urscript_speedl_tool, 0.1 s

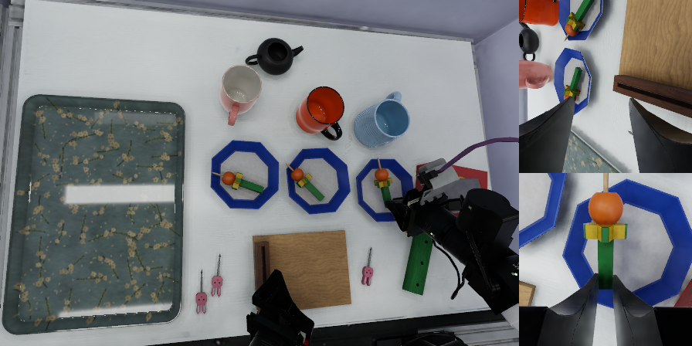R 429 628 44, -23 75 61, 94 0 35, 13. L 158 576 -111, 61 49 62, 15 70 -70, 52. Camera 708, 21 97 15, 98 -21 0

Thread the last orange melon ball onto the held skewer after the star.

speedl(in_tool([-0.022, -0.005, 0.024, 0.03, -0.02, -0.02]), a=5) # right
rq_move(255) # right
speedl(in_tool([0.100, 0.017, 0.097, -0.08, 0.22, 1.20]), a=5) # left
rq_move(93) # left
